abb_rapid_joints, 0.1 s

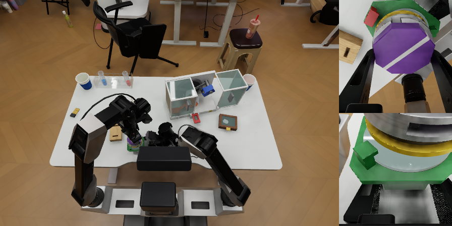R joints 51 137 -53 -60 42 -16, 232 124 20, -7 96 -26, 100 8 0, 49. L joints -38 117 -102 79 -1 15, 236 138 110, -2 0 -100, -80 -60 2, 64. Camera -93 -26 896, 51 -1 -86, 0 -100 1
T_ROB_R: MoveAbsJ [50.6,137.0,-52.5,-60.5,41.5,-15.9], vmax, fine, tool0;
T_ROB_R: g_MoveTo 48.9;
T_ROB_L: MoveAbsJ [-38.0,116.6,-102.3,78.9,-0.6,14.8], vmax, fine, tool0;
T_ROB_L: g_MoveTo 63.7;

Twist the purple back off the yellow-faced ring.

T_ROB_R: g_MoveTo 35.4;
T_ROB_L: MoveAbsJ [-38.0,116.6,-102.3,78.8,-0.6,14.8], vmax, fine, tool0;
T_ROB_L: g_MoveTo 44.8;
